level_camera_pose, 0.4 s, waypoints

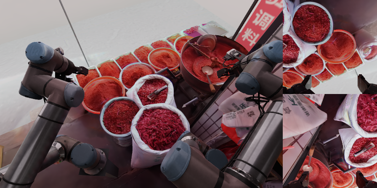R 458 625 513, 1 91 41, -100 2 -1, 88. L -347 620 527, 0 89 46, -100 -2 4, 87. Camera 1841, 0 84 54, 100 0 0
R615656378501591541400502499088 L413655382500589546400498504087

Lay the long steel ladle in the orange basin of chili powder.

R600684412517598510405519474088
